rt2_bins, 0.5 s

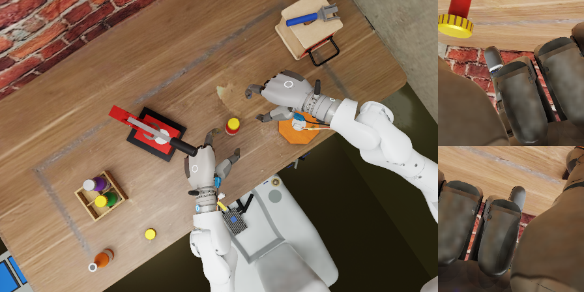R 529 -189 209, 12 28 -95, -99 14 -8, 47, tips -70 -133 233, -67 -191 234, -33 -144 134, -12 -146 130, 7 -153 122. L 491 -70 147, 12 -64 -76, 98 19 0, 64, tips -63 127 220, -63 203 221, -24 149 122, -4 151 119, 16 156 110. Camera 450 -7 979, 6 -5 -100, -55 -83 1

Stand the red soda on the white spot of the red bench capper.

0 128 128 128 128 128 128 122 128 128 128 128 128 128 128 128 128 128 128 128 128 128 128 132 125 119 127 127 126 77 128 128 128 128 128 128 128 128 128 128 128 128 128 128 128
